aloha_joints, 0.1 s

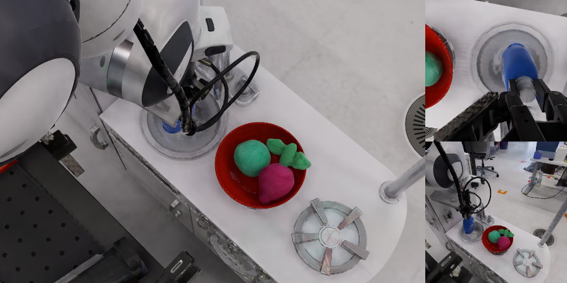R joints 6 63 4 -104 -17 166 11, 552 128 148, -2 0 -100, -23 97 1, 25. Camera 322 -206 1036, 23 24 -94, 72 -69 0
[0.106, 1.100, 0.076, -1.813, -0.300, 2.903, 0.196, 0.28]

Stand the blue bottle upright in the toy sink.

[0.132, 1.196, 0.055, -1.717, -0.300, 2.921, 0.215, 0.00]
